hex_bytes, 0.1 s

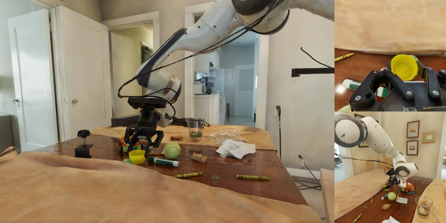R -102 204 603, -20 66 -73, -97 -4 23, 59. Camera 250, 0 11 99, 100 2 0

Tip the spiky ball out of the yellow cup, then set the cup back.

7F57FE80A800800800C85
